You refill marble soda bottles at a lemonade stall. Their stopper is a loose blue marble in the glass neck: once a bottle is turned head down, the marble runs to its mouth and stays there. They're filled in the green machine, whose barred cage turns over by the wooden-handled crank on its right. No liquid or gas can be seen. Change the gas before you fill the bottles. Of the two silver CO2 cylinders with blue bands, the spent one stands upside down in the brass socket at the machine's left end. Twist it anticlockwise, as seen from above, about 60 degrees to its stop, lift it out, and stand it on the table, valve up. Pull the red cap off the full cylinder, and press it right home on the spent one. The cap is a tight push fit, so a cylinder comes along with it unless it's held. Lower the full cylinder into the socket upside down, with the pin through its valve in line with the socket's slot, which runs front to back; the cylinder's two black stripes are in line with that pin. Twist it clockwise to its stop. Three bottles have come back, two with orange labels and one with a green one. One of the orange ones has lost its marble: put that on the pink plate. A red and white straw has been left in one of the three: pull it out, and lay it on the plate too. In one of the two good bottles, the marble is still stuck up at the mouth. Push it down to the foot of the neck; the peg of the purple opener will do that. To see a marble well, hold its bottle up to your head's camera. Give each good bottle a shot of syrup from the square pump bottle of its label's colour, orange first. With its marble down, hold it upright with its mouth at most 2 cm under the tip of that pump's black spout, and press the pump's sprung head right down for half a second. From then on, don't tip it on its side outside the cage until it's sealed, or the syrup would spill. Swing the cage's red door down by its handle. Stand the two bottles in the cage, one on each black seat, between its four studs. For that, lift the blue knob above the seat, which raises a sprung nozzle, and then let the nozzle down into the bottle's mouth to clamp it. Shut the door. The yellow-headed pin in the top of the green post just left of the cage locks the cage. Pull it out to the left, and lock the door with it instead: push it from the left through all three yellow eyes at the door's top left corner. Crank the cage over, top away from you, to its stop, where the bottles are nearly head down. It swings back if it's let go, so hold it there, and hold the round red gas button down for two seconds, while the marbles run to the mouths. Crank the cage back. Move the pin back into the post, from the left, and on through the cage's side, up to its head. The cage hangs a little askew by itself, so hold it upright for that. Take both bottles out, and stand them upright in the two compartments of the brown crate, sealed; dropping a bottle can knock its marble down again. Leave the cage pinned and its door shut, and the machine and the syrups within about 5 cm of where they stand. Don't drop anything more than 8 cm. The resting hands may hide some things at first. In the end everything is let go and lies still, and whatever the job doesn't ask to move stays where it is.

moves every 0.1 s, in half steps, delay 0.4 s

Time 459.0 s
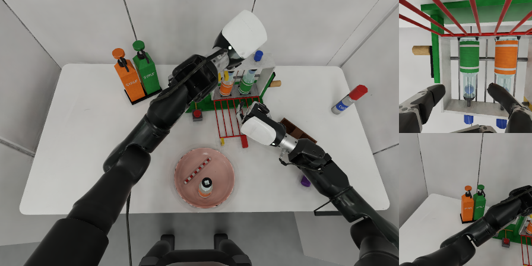C566 R549643346507512599400498507052e606628248 L538607359515583554582459540036e464611287

R496502537 L514498507509510522500
R498498518 L517500506511510523500e505444516
R500496506 L521506505513512530500e509436516
R501496503 L512500508512508525500
L504498512507504515500
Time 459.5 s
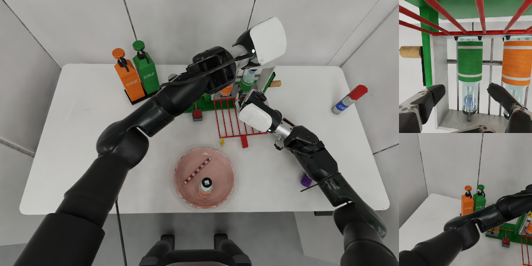C566 R549644356508511599400498508052e600629255 L544609360502579562594478525036e465600292

L504504512506504508500
L505512510505504510500e504468506
Re492508497 L506514508503504510500e504464506
Re491510495 L501506515507504511500
L499502516508502509500
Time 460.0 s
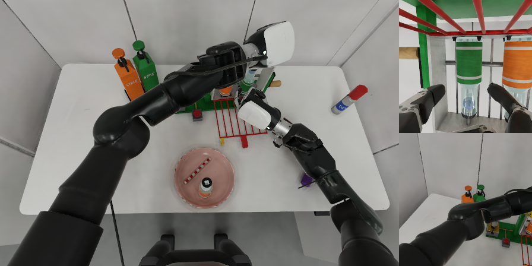C566 R548644357508511599400498508052e598630256 L547610362494574567598492517036e467590294

R499506497 L501504511504502508500
R499504497 L504504501
L504500499e501486503
Le497488501
L497496503
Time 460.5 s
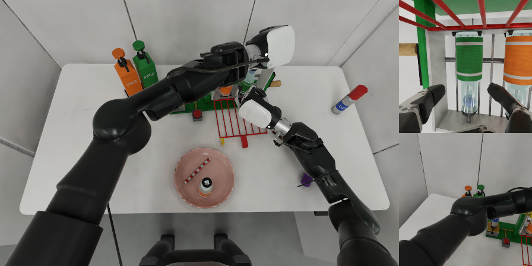C566 R548643358508509599400498508052e597630256 L547613364491571570599498514036e469585295

L497494503
L499496502
L497498503
hold
hold
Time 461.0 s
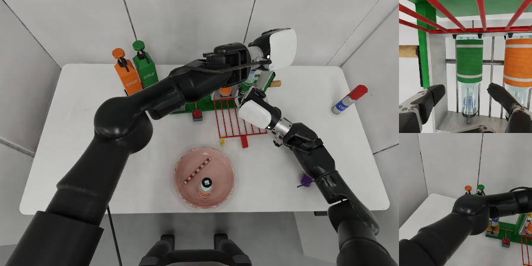C566 R548643358508510599400498508052e597631256 L549614363491571570599501512036e470584295

hold
hold
hold
R499504521 L499510510
R500506536 L498518518
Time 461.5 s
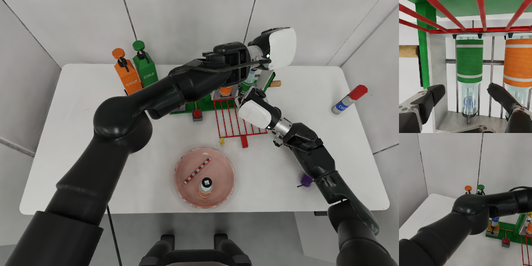C566 R548643358508510599400498508052e596630257 L548613364491571570599500512036e470583295

R500504542 L497524520
R498494531 L501518509
R500494525 L505516504
R500496523 L504516508e513490498
R502496524 L502516507e513488498
R500496519 L499510508
R500494517 L503504503
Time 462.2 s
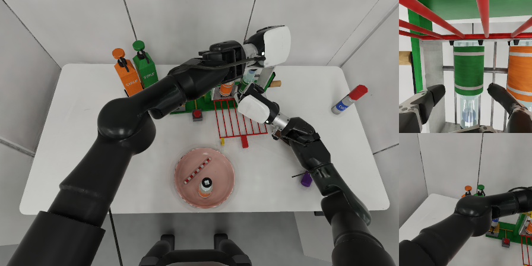C566 R549646363508511599400498508052e593630261 L547616368491571570599499513036e472584294

R500496517e481502512 L504502499
R502496520e478502514 L506500496
R502494520 L506502496
R504494514 L505502498
R502494507 L503502497e502490501
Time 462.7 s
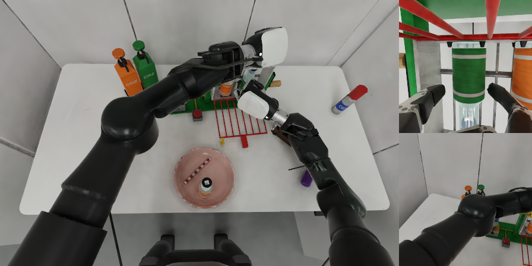C566 R549646367508511599400499508052e590628265 L546618370490570570599500513036e474582294

R501496504 L503502497
R501496503
R501496503
R501496503
R501496503
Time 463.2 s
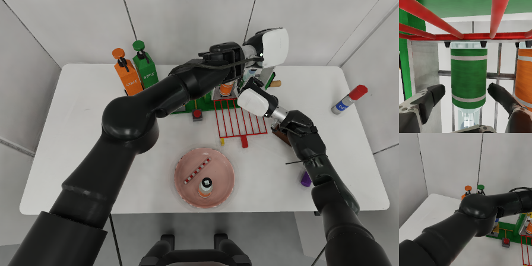C566 R549646369508511599400498508052e588628267 L547619369491571570599500513037e474582294

hold
hold
hold
hold
R500500500500500500492 L500500500501500498492
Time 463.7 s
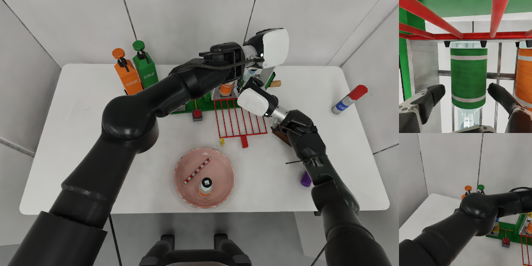C566 R549646370508511599400498508052e587628267 L547619369490570570599501513037e474581294

R500500500500500500492 L500500500500500500492
R500500500500500500484 L501502498500500500484
R500500500500500500484 L500502500500500500484
R500502500500502500484 L500502500500500500486
R500502500500502500484 L498502499500500500488
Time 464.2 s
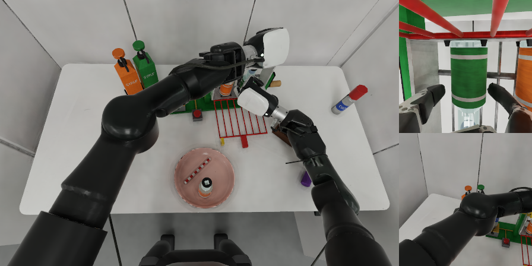C566 R549646370508511599400498508052e587628267 L547618369491570571599500513036e474581294

R498500499500500500492 L498502499499500502493
R500500500500500500492 L497500501500500500493
R500500500500500500492 L498502499500500500493
hold
hold
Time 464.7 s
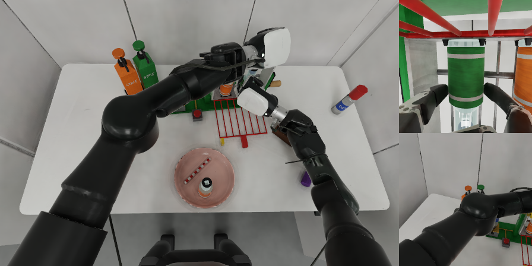C566 R549646370508510599400498508041e587628267 L548618369492570571599499512021e474581294

hold
L500488500
L500476500
L498470499
L498464499
L498476499
L497488501
L497494501
L497494501
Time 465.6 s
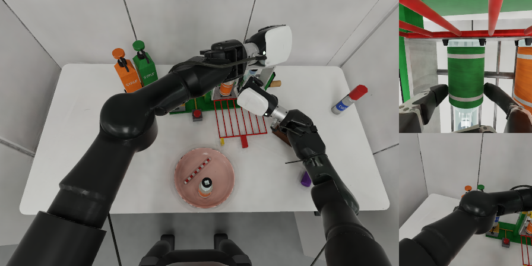C566 R549646370508510599400498508040e587628267 L548615369492570571599499513021e474580294

L497496501
L497496501
L497496501
L497496501
L497496501
L497496501
L497496501
L497496501
L497496501
R500492500500500500464 L497496501
R500484500 L497496501
R499480496 L497496501
R501480490 L497496501
R501486485 L497494501
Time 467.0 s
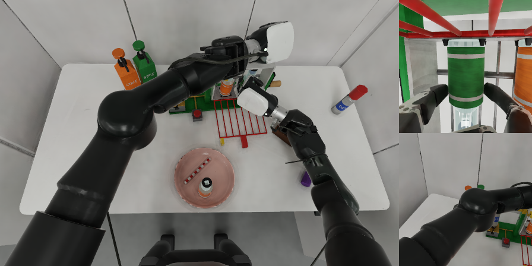C566 R548646370508510599400498508040e588628267 L548613369492570571599499512021e474578294

R502490482 L497494501
R503494478 L497496501
R506494477 L497496501
R506494470 L497496501
R507492467 L497494501
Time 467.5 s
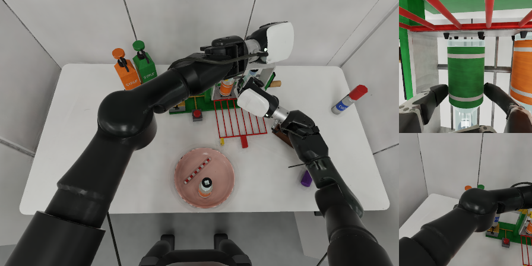C566 R548644367507511599400499508040e590629264 L548613369492570571599499512021e474578294

R505492472 L497494501
R506492477 L497496501
R505492480 L497496501
R506490483 L497494501
R505492485 L497494501
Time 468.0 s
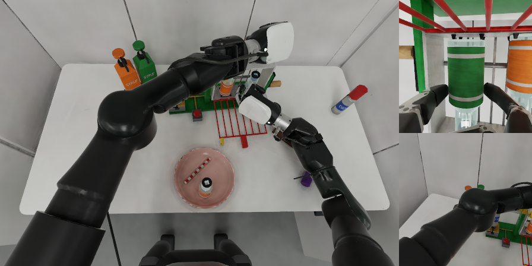C566 R549644360507511599400499507040e594631258 L548613369492570571599499512021e474578294

R505490487 L497496501
R503492486 L497496501
R504490489 L497496501
R503492492 L497494501
R503492499 L497494501
